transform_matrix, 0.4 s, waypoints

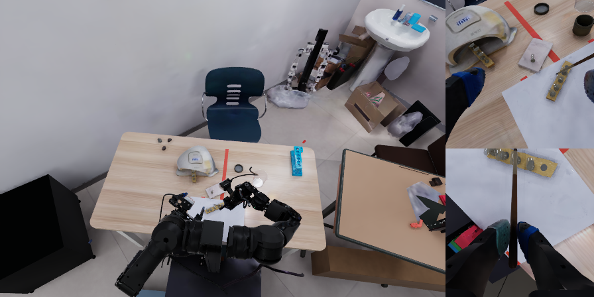R 225 -21 124, -7 32 -94, 69 -67 -28, 6. L 205 128 195, 81 -39 -44, -49 -86 -13, 94. Camera -160 -11 1254, 53 3 -85, 11 -99 3
right matrix: 0.717 0.693 -0.066 0.225 0.673 -0.665 0.324 -0.021 0.181 -0.277 -0.944 0.124; gripper: 0.006
left matrix: 0.322 -0.492 0.809 0.205 -0.322 -0.860 -0.395 0.128 0.890 -0.133 -0.436 0.195; gripper: 0.094

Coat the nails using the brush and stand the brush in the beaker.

right matrix: 0.735 0.674 -0.070 0.263 0.657 -0.683 0.320 -0.056 0.168 -0.282 -0.945 0.149; gripper: 0.000
